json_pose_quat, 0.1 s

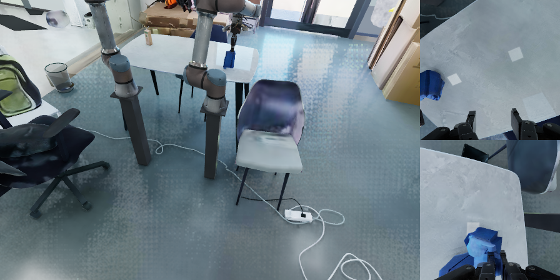R 514 -324 897, -39 2 -92, -92 5 39, 9. L 527 23 1130, 31 -27 -91, 50 86 -9, 49. Camera -1194 -504 1634, 70 13 -71, 22 -98 4
{"right": {"position": [0.514, -0.324, 0.897], "rotation": [0.137, 0.673, -0.712, -0.144], "gripper": 0.009}, "left": {"position": [0.527, 0.023, 1.130], "rotation": [0.188, 0.243, 0.947, -0.093], "gripper": 0.049}}

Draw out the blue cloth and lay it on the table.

{"right": {"position": [0.525, -0.325, 0.882], "rotation": [0.136, 0.674, -0.712, -0.145], "gripper": 0.000}}
